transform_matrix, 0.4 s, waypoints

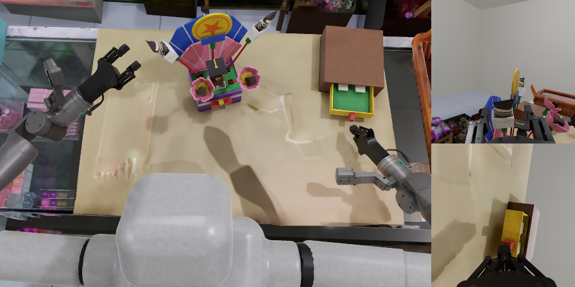R 370 -416 53, 82 38 -42, 39 17 91, 0. L 445 166 292, 56 -77 29, -83 -54 16, 52. Camera 2 -45 1040, 31 1 -95, 2 -100 -1
right matrix: -0.414 0.385 0.825 0.370 0.910 0.170 0.378 -0.416 0.006 0.907 -0.421 0.053; gripper: 0.000
left matrix: -0.030 -0.825 0.564 0.445 0.333 -0.540 -0.773 0.166 0.942 0.165 0.291 0.292; gripper: 0.052

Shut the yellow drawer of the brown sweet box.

right matrix: -0.413 0.386 0.825 0.385 0.911 0.172 0.375 -0.411 0.003 0.906 -0.423 0.040
left matrix: -0.038 -0.820 0.571 0.445 0.339 -0.548 -0.765 0.166 0.940 0.165 0.299 0.292; gripper: 0.053
